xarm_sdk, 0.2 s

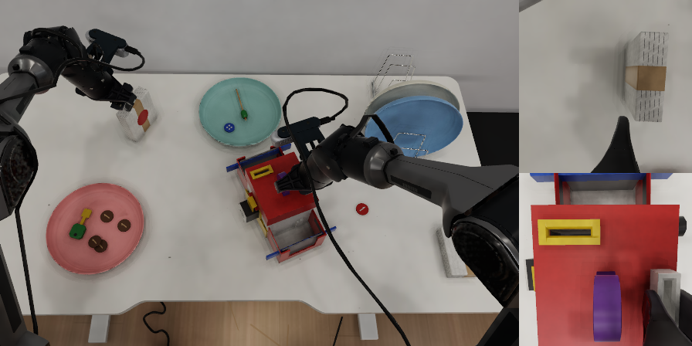R 336 -103 140, 24 9 -97, 37 -93 0, 15. L 514 278 153, 25 -11 -96, -41 -91 0, 56. Camera -2 1 854, 44 -2 -90, -1 -100 2
right.set_servo_cartesian([336.1, -103.5, 140.4, 179.8, -15.0, 21.8])
right.set_gripper_position(127)
left.set_servo_cartesian([514.2, 278.5, 153.2, 179.8, -15.8, -24.1])
left.set_gripper_position(476)

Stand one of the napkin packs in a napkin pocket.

right.set_servo_cartesian([331.5, -97.9, 141.4, 180.8, -14.6, 21.2])
right.set_gripper_position(0)
left.set_servo_cartesian([513.6, 278.2, 149.5, 179.8, -15.5, -24.4])
left.set_gripper_position(477)
